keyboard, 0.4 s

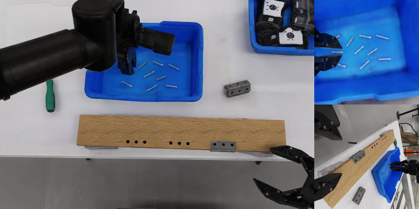R 212 766 81, -69 57 44, 54 0 84, 79. L -121 810 364, 0 100 0, -22 0 -97, 15. Camera 854, -5 95 30, 100 5 0

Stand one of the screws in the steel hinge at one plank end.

L> a2 f11 s1 x1
